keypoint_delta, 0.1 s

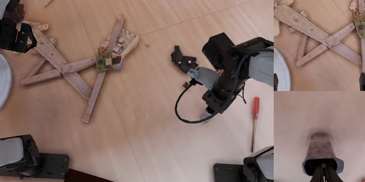R 232 627 291, 0 100 -1, 70 1 71, 6. L -311 460 402, 11 87 48, 97 0 -23, 97. Camera 709, 0 88 48, 100 0 0

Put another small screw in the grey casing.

R500504500505500502497500494 L500500500505500499496500501
